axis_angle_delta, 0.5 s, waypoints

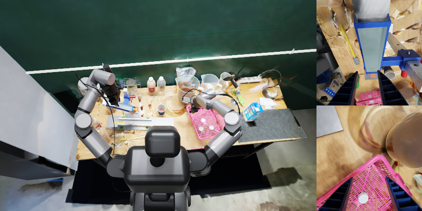R 487 -277 162, 26 16 -95, 92 -34 19, 59. L 427 262 361, -1 -11 -99, 100 -5 0, 36. Camera -181 -18 1344, 51 1 -86, -1 -100 -2

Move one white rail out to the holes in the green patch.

right position: -4.0 -12.1 -3.8; rotation: -0.21 0.71 -0.67 20.1; gripper: 6.0
left position: 0.0 0.0 0.0; rotation: -0.34 -0.53 -0.78 0.6; gripper: 3.4
